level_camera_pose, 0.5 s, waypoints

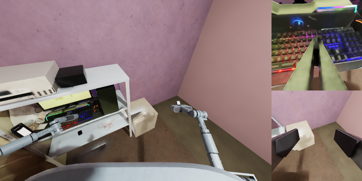R 404 690 641, -1 59 81, 100 -2 3, 88. L -651 783 569, -21 71 68, 95 -1 31, 0. Base. Camera 846, 0 61 79, 100 0 0
R601673410499559581600498503088 L337696392479571568595499531000 B500500500

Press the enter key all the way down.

L339697394479571567595499531000
